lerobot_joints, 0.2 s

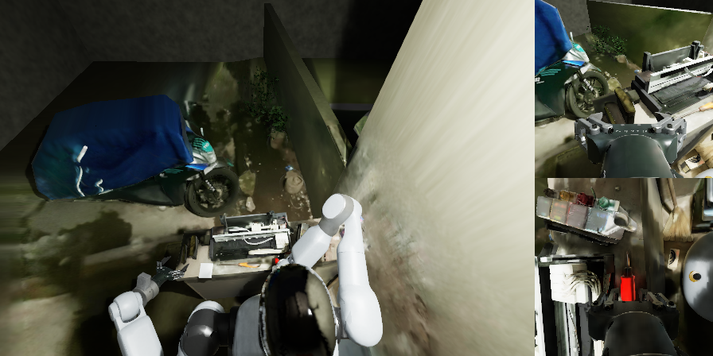R joints 34 86 -112 126 -73 35 -53, 318 -46 23, 41 2 -91, -91 -3 -41, 38. L joints 110 -68 -90 -114 -14 28 68, 305 456 135, 76 -32 -57, -38 -92 1, 102. Camera -46 65 1226, 62 -4 -79, -3 -100 3
{"right_j1.pos": 33.6, "right_j2.pos": 86.4, "right_j3.pos": -111.7, "right_j4.pos": 125.8, "right_j5.pos": -72.7, "right_j6.pos": 34.7, "right_j7.pos": -52.9, "right_grip.pos": 37, "left_j1.pos": 109.9, "left_j2.pos": -68.2, "left_j3.pos": -89.7, "left_j4.pos": -114.0, "left_j5.pos": -13.6, "left_j6.pos": 28.0, "left_j7.pos": 67.9, "left_grip.pos": 100}

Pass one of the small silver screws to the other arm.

{"right_j1.pos": 35.1, "right_j2.pos": 86.1, "right_j3.pos": -110.8, "right_j4.pos": 127.6, "right_j5.pos": -71.2, "right_j6.pos": 34.9, "right_j7.pos": -53.5, "right_grip.pos": 38, "left_j1.pos": 109.9, "left_j2.pos": -68.2, "left_j3.pos": -89.7, "left_j4.pos": -114.0, "left_j5.pos": -13.6, "left_j6.pos": 28.0, "left_j7.pos": 67.9, "left_grip.pos": 100}
